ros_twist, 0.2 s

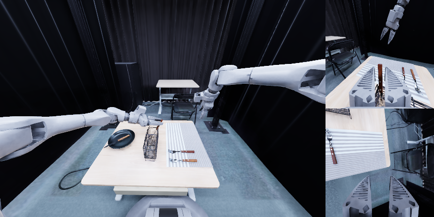R 665 -286 218, 36 -2 -93, 92 -15 36, 73. L 604 45 183, 29 -87 -39, -95 -32 1, 37. Base. Camera 38 25 626, 87 0 -50, 0 -100 0

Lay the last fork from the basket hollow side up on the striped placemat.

right_twist: {linear: {x: 0.000, y: 0.000, z: 0.000}, angular: {x: 0.00, y: 0.00, z: 0.00}}
right_gripper: {position: 0.074}
left_twist: {linear: {x: -0.013, y: 0.022, z: -0.043}, angular: {x: -0.19, y: -0.05, z: 0.02}}
left_gripper: {position: 0.000}
cmd_vel: {linear: {x: 0.000, y: 0.000}, angular: {z: 0.00}}
